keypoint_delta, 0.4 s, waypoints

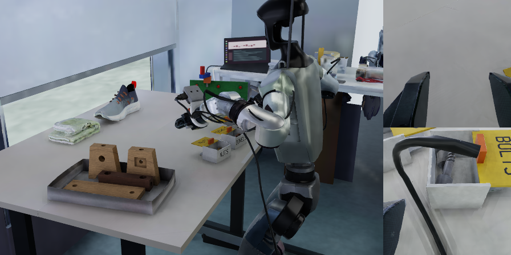R 206 486 1538, -76 50 -42, -49 0 87, 75. L -25 410 1206, -49 50 72, 83 3 55, 38. Camera 549, 0 33 94, 100 0 0

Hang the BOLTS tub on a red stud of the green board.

R500500500503500495498500503 L502516540538504507537503532
